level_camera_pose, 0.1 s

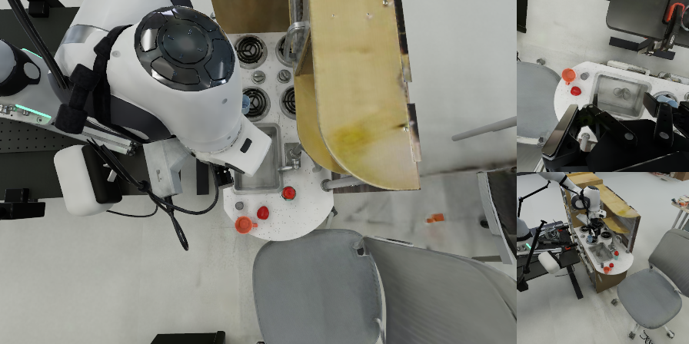R -86 491 80, -10 99 -9, -29 6 96, 75. Camera 781, 1 99 11, 100 -1 0
R478623270490599491471506596075

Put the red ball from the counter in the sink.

R485629263493600493468504595076
